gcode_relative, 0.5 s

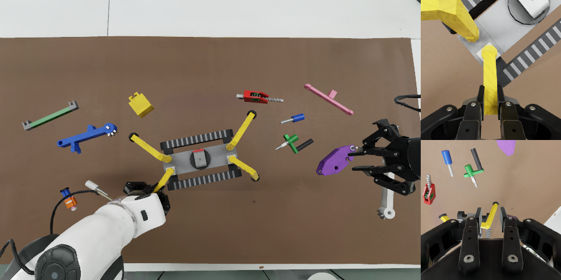R 469 -334 261, -3 33 -94, -97 -23 -5, 31. L 394 150 108, 23 -17 -96, -50 -87 3, 17. Camera 462 0 748, 11 0 -99, 0 -100 0

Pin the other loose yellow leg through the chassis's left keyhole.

T1 G91 G1 X-2.5 Y33.5 Z-7.9 A-12.3 B-8.4 C6.7 S31.7
T2 G91 G1 X-0.1 Y0.4 Z6.6 A-1.0 B1.5 C-1.0 S30.8
